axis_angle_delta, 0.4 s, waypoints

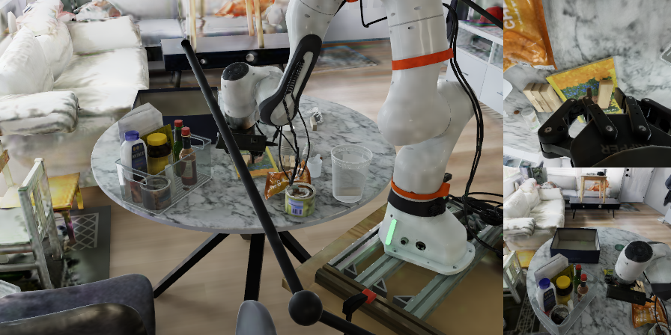R 532 42 45, 20 -28 -94, 80 59 0, 47. Camera -421 947 751, 62 -61 -49, -70 -71 -1

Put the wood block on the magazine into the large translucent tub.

position: 1.1 0.1 -2.0; rotation: 0.64 0.42 0.64 0.3; gripper: 4.6
